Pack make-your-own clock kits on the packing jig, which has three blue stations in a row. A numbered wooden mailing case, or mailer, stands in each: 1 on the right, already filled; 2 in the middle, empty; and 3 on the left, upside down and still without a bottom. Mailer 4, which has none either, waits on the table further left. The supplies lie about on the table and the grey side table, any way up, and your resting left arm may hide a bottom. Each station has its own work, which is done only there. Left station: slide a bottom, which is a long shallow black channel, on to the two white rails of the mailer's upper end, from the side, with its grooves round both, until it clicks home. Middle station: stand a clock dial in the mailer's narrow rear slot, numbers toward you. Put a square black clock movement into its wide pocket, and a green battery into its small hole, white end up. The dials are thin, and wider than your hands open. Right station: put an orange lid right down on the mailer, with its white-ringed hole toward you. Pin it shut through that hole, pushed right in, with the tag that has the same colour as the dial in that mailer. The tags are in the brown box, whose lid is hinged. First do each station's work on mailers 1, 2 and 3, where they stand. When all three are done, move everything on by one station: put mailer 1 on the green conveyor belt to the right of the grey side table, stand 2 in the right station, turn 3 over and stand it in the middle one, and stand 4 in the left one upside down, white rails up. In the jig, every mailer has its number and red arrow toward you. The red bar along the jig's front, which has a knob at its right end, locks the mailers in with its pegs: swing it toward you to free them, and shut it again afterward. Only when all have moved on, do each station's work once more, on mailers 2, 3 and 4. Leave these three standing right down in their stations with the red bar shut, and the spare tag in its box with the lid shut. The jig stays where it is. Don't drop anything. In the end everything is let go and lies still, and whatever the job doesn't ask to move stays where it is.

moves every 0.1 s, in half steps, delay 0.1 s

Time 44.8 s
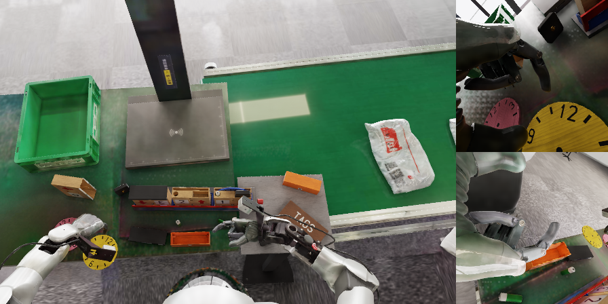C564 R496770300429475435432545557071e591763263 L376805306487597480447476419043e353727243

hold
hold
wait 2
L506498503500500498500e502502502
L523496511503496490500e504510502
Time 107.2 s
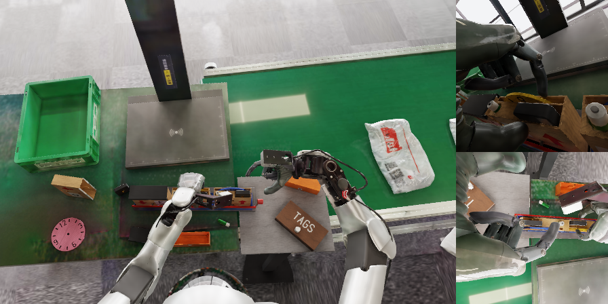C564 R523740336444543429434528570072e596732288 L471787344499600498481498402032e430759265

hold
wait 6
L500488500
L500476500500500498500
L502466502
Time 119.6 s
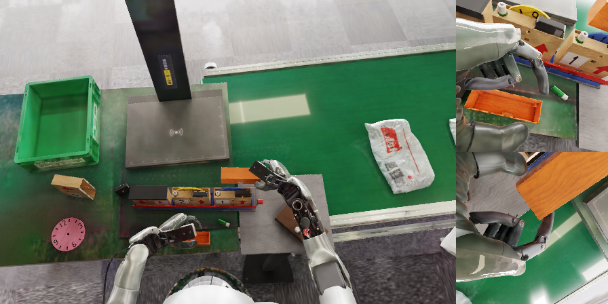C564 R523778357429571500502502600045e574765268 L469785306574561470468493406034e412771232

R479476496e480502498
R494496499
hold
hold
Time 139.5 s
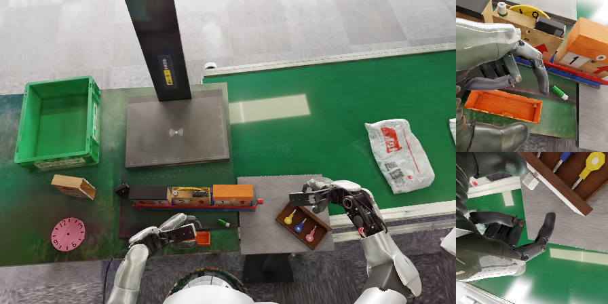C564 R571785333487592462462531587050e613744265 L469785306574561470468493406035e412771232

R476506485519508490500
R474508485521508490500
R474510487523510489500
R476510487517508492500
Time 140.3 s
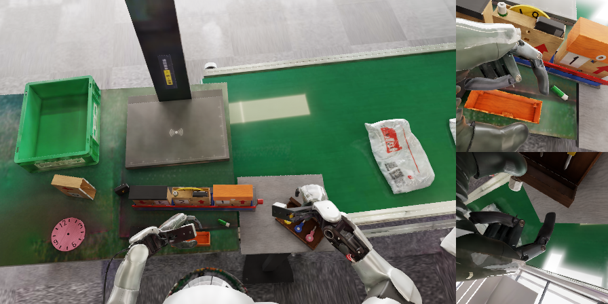C564 R562787331498600496480504598050e613751255 L469785306574561470468493406035e412771232

R502520502e484524488
R502532500
R506532503
R507530505
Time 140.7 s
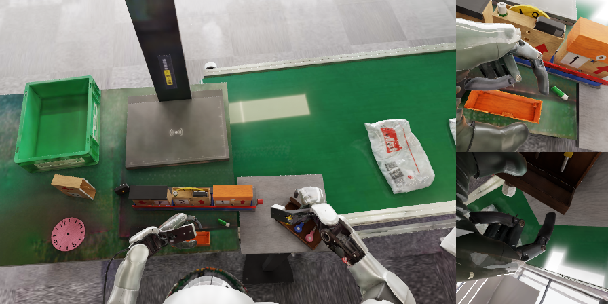C564 R563791332499600498481502598050e611755253 L469785306574561470468493406035e412771232

R507532505
R507532505e483518494
R504524502e483518492
R504514504496500502500
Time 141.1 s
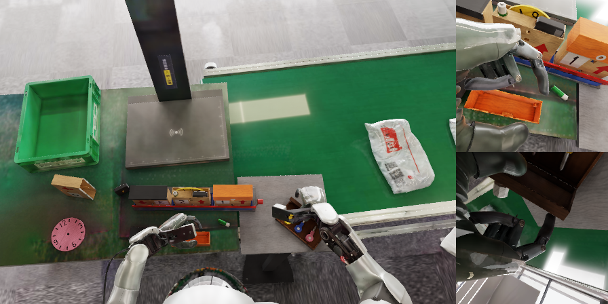C564 R564797334499600498481502598050e609756253 L469785306574561470468493406035e412771232

R511502509494500503500
R514494515
R514494517498500502500
R514496515
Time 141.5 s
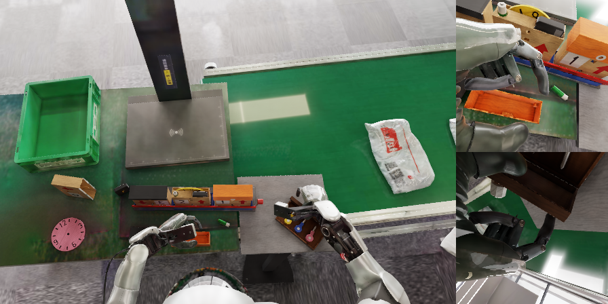C564 R566797335497600495480504598050e609756254 L469785306574561470468493406035e412771232

R514494513498500502500
R509496509
R511498509498502500500
R509500509
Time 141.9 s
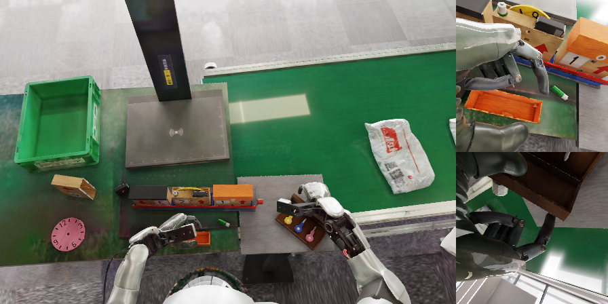C564 R568796337496600494480505598050e609755255 L469785306574561470468493406035e412771232

R509498509498500500500
R507498507498500502500
R507500507
R507500507498500500500
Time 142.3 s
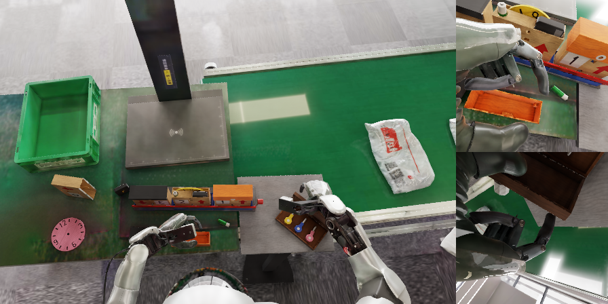C564 R570796339495600493481506598050e609755256 L469785306574561470468493406035e412771232

R507500507496500500500
R505500507
R505500507498500502500
R505500507
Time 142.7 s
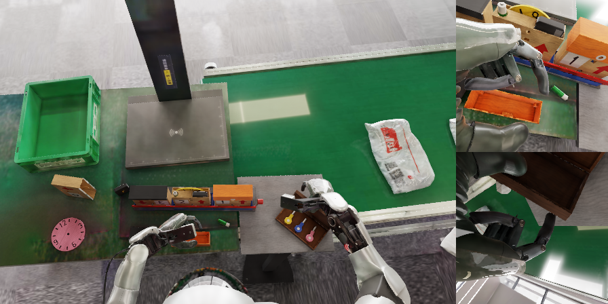C564 R571796340494599491481507598050e609754258 L469785306574561470468493406035e412771232

R507500507
R507500507498500500500
R505500506
hold
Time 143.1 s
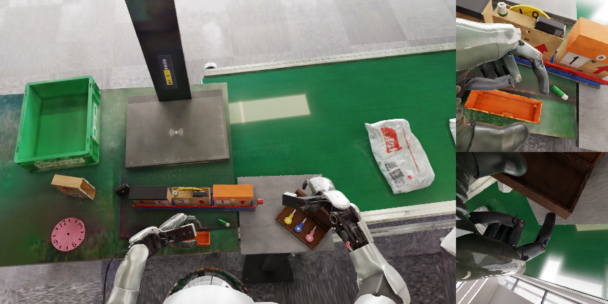C564 R572796342493599491481508598050e608754258 L469785306574561470468493406035e412771232

hold
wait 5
R500490500
R502478500
R502466504
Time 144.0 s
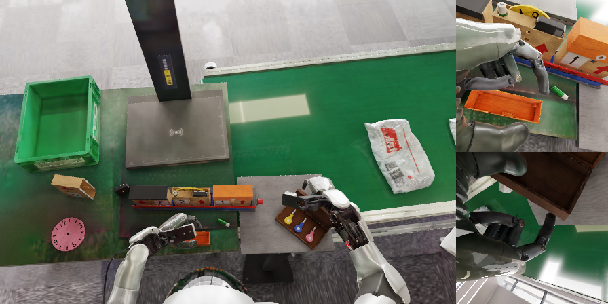C564 R572795342493599489480509598050e609753259 L469785306574561470468493406035e412771232

R504466504
R502466504
R502466504
R502466504
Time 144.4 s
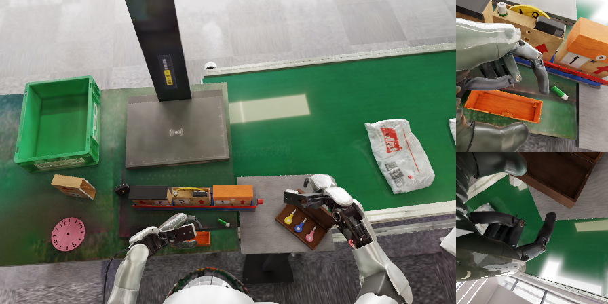C564 R572789342493599489480509598051e610752260 L469785306574561470468493406035e412771232

R502474504
R502486502
R502494502
R502496502
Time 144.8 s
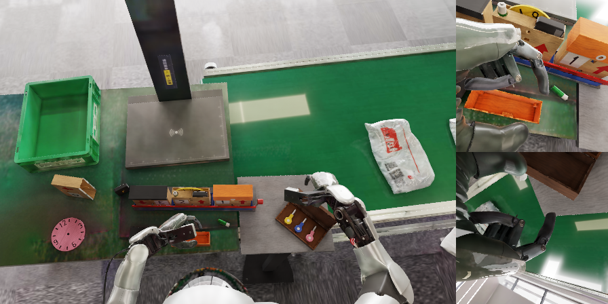C564 R572785342493599490480509598051e610751260 L469785306574561470468493406035e412771232

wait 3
R495498494502496498500e498504496
R479498478505490487500e490518487
R463498458511484475500e479536474
R462492448517486470500e471548461
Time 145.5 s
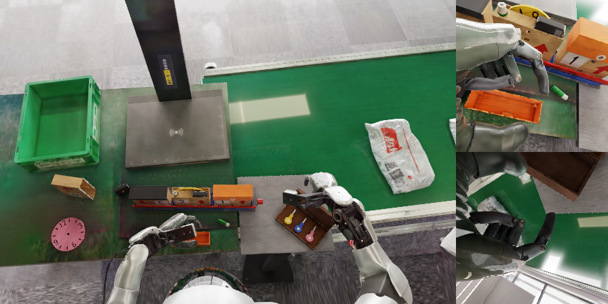C564 R571784340501600493477507597051e609753258 L469785306574561470468493406035e412771232

R474484447519492470500e469548455
R489480455517498474500e471540459
R494484468510502485500e480528470
R496496484e490512485
